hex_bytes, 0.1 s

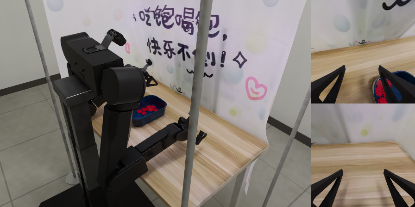R 201 796 942, 72 39 57, 61 2 -79, 99. L -16 744 1327, 75 57 34, 44 -4 -90, 81. Camera 877, 0 56 83, 100 0 0

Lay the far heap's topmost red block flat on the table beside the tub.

7B17FD78E8017D98010098168077ED7E77E48583EC
